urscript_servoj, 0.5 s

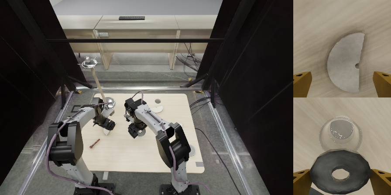R joints 35 113 94 -73 0 -11, 299 -5 109, -2 -1 -100, 73 -69 -1, 71. L joints 4 106 70 -45 6 27, 368 229 49, 17 -9 -98, -41 -91 1, 77. Camera -43 -57 830, 64 2 -76, 2 -100 -1
servoj([0.6195, 1.9648, 1.6382, -1.2680, -0.0026, -0.1923]) # right
rq_move(64) # right
servoj([0.0666, 1.8533, 1.2278, -0.7783, 0.1068, 0.4774]) # left
rq_move(46) # left

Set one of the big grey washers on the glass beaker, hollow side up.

servoj([0.6240, 2.0001, 1.6818, -1.2761, 0.0057, -0.1850]) # right
rq_move(80) # right
servoj([0.0613, 1.8710, 1.2176, -0.7630, 0.1055, 0.4960]) # left
rq_move(48) # left
